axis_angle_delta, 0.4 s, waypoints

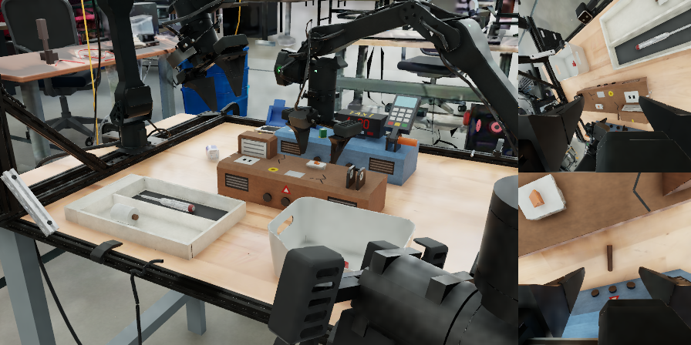R 76 -4 63, -1 2 -100, 30 95 1, 79. L -103 115 212, -14 -47 -87, 28 82 -49, 79. Camera -844 -372 426, 81 45 -38, 49 -87 -1

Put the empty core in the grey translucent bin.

right position: -0.5 0.3 -0.6; rotation: -0.41 -0.28 0.87 2.3; gripper: 8.0
left position: 0.0 0.0 0.0; rotation: 0.76 -0.21 -0.62 0.1; gripper: 8.0
